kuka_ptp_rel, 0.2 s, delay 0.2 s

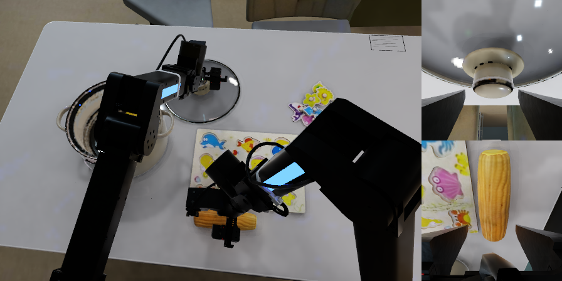R joints 47 117 44 1 -6 -38, 209 20 73, 6 33 -94, -99 12 -2, 69. L joints -17 160 117 -4 -3 -7, 618 71 59, 64 -12 -76, 17 99 -1, 61. Camera -1 0 850, 46 5 -89, -1 -100 -6

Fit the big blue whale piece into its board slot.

R: PTP_REL {A1 -0.07, A2 -0.15, A3 -0.05, A4 -0.05, A5 0.00, A6 -0.07}
R: GRIP(69.8)
L: PTP_REL {A1 0.02, A2 -2.92, A3 -1.82, A4 -1.41, A5 -0.19, A6 0.21}
L: GRIP(65.5)
